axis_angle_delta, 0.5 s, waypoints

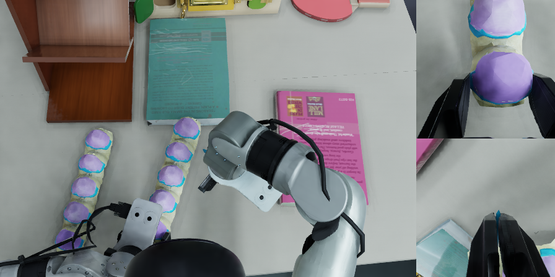R 307 -87 93, 21 -15 -97, -73 64 -25, 3. L 217 49 53, 60 -23 -76, -34 -94 1, 45. Camera 17 -2 854, 42 -5 -91, -3 -100 5

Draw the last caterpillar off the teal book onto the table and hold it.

right position: 0.0 0.0 0.0; rotation: 0.62 0.26 -0.74 0.1; gripper: 0.0
left position: -0.6 -1.3 -2.8; rotation: 0.38 -0.01 0.93 3.0; gripper: 4.0
